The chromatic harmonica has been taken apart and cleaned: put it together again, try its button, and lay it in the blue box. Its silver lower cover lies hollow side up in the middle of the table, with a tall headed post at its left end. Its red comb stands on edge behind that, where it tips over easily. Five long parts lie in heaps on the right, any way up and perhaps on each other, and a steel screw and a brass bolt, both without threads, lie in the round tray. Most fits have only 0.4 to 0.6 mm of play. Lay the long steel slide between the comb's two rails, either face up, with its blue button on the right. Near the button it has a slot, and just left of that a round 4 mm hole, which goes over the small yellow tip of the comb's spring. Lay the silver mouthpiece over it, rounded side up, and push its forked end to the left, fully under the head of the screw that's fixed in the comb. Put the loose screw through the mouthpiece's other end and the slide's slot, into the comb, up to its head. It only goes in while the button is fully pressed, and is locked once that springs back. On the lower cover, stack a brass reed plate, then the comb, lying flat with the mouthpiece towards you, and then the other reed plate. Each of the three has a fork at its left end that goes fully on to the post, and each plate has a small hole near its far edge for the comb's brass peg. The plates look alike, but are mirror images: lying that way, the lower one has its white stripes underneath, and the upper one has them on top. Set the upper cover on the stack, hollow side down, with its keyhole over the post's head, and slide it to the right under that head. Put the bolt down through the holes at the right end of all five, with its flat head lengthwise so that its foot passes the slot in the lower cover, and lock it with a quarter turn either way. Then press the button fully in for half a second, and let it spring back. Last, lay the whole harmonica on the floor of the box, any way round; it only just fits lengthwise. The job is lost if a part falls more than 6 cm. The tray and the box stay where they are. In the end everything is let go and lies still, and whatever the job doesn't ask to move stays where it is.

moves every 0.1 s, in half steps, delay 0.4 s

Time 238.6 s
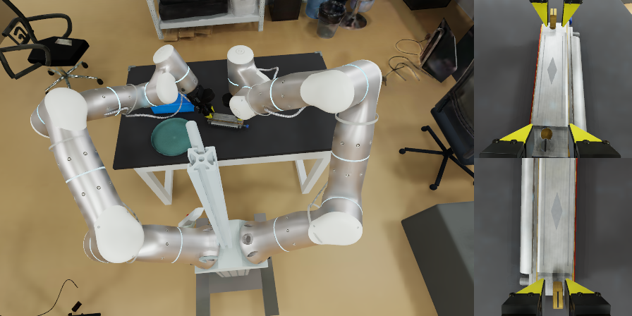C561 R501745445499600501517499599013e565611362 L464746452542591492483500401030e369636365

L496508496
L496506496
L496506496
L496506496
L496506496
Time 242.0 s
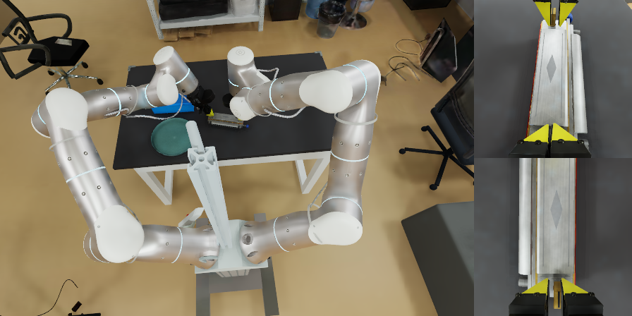C561 R502746445500600501519499598009e565611362 L464747452542591493483500401000e369637365

R498504498 L498506498
R498504498 L498506498
R498502498500536500492 L496506498
R498502498500572500492 L496506498
R498502500500582500492 L498506498
R498502500500582500492 L498506498
R498502498500582498492 L498506498
R498502498500582498492 L496506498
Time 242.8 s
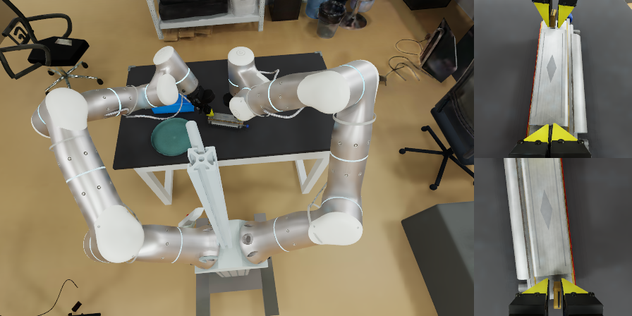C561 R502746445499600501538499593009e562611362 L464747452542591493483500401000e369637365

R498502498500580498492 L496506498
R498502498500580498492 L498506498
R498502498500582498492 L498506498
R498502498500582500492 L496506498
R496502498500546500520e473504488 L496506498498500500540
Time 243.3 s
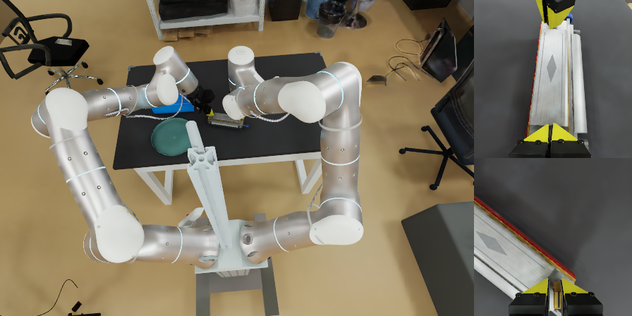C561 R502746445499600501589501545009e550610356 L464747452542591493483500401000e369637365

R496502498500508498520 L498506498498500500540
R496502498500498500515 L498506498500500500530
R492498499 L500500500500500500510
R492498499
R492498499 L500496502
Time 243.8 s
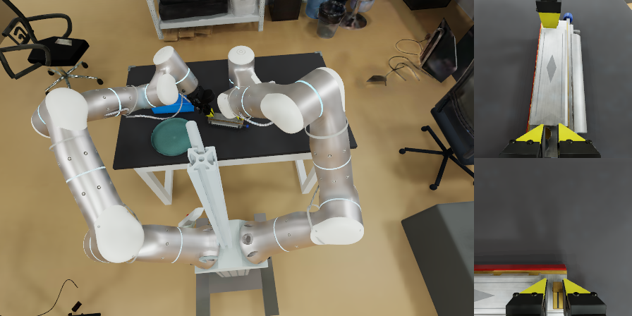C561 R502747445500600501598500479019e538611351 L464747452542591492483500401019e369637365

R492498499 L502496502
R492484499 L502480502
R492470499 L502462502
R490460501 L504452506
R490456505 L503448508
R490468507 L504466504
